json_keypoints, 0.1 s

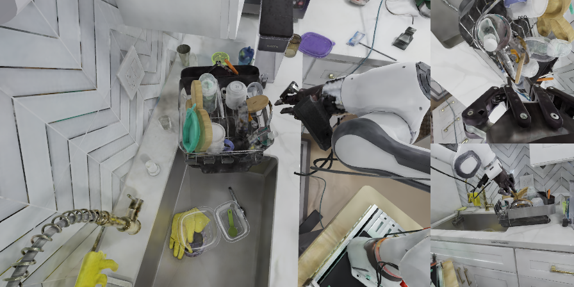R 551 3 225, 62 7 -78, 76 20 62, 30. Camera 379 423 765, 35 -29 -89, -65 -76 0
{"arm": {"points": [477.1, -5.3, 319.0, 532.1, -1.8, 209.5, 570.1, 8.0, 240.2]}}

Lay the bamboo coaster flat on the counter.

{"arm": {"points": [486.3, -0.3, 312.6, 545.5, 3.5, 205.3, 583.2, 9.9, 238.2]}}
